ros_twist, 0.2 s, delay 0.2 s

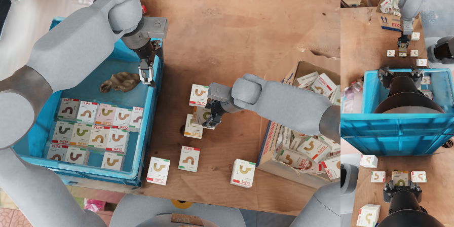R 467 -51 114, 2 33 -94, 100 -8 0, 63. L 518 118 328, -2 -26 -97, -100 7 1, 101. Camera 82 34 1177, 34 4 -94, 11 -99 0

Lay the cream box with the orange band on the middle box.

right_twist: {linear: {x: 0.000, y: 0.026, z: -0.040}, angular: {x: 0.00, y: 0.00, z: 0.00}}
right_gripper: {position: 0.022}
left_twist: {linear: {x: 0.000, y: 0.000, z: 0.000}, angular: {x: 0.00, y: 0.00, z: 0.00}}
left_gripper: {position: 0.102}
